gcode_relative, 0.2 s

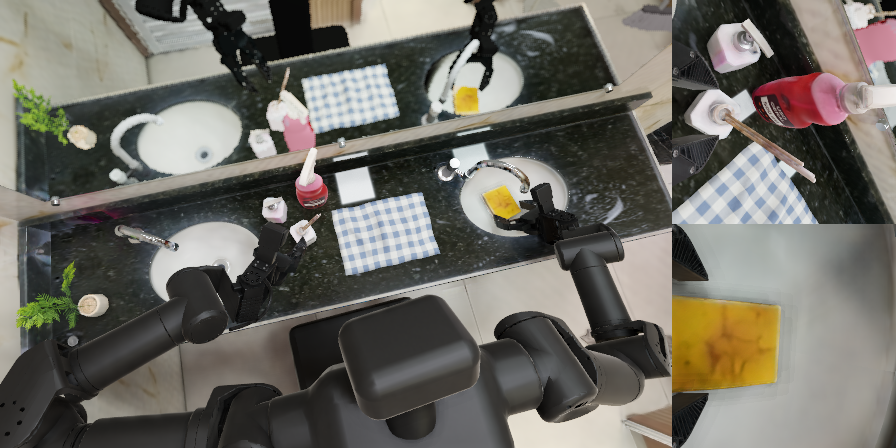R 339 -546 -100, 51 14 -85, 26 -96 0, 95. L 340 136 156, 53 -36 -76, -57 -82 -1, 44. Camera 155 65 1029, 22 -5 -97, -21 -98 0

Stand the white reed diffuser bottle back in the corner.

T1 G91 G1 X-3.3 Y-0.2 Z8.2 A0.0 B0.0 C0.0 S96.3
T2 G91 G1 X18.6 Y-12.5 Z-26.7 A0.0 B0.0 C0.0 S43.5
